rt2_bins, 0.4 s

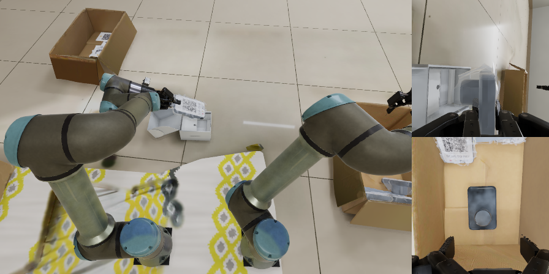R 467 -770 272, 0 0 -100, 11 99 0, 88. L 568 141 201, 4 -89 -46, 3 -45 89, 21. Camera -126 -11 1005, 54 2 -84, 2 -100 -1

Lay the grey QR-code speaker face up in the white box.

0 128 128 128 128 128 128 1 126 125 126 128 128 123 255
